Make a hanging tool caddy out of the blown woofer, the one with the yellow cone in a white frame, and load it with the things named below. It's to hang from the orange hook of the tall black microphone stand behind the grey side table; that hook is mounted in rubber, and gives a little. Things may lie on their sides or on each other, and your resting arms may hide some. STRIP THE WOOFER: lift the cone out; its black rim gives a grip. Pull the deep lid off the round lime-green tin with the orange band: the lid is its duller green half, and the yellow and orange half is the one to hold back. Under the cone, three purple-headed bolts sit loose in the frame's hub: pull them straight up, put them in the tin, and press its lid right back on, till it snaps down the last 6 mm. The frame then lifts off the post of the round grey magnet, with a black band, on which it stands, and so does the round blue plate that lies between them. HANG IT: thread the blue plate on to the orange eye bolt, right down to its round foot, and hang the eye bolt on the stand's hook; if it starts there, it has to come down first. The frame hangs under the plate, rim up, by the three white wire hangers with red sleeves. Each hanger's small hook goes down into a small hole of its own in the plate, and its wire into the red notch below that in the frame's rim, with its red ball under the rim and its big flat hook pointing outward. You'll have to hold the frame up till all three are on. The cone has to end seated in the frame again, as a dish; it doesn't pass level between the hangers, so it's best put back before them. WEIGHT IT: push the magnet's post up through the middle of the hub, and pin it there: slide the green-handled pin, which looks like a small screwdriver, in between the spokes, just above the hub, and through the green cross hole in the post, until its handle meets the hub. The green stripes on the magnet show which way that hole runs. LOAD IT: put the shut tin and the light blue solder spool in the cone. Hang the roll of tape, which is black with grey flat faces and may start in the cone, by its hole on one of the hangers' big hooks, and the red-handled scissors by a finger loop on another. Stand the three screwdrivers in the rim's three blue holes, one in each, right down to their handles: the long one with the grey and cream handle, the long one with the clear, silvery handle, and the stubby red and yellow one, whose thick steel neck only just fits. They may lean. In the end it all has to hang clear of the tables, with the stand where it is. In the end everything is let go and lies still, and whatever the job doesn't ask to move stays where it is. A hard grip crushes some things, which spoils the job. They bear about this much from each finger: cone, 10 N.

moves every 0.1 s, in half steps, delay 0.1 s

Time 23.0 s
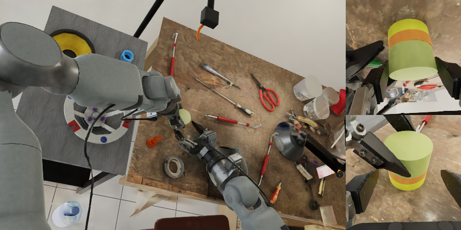C557 R620725336464551578591500542078e679659195 L620723340569571512483500598055e489630310

R492514517
R492512514
R493512511
R495508508
R496508505
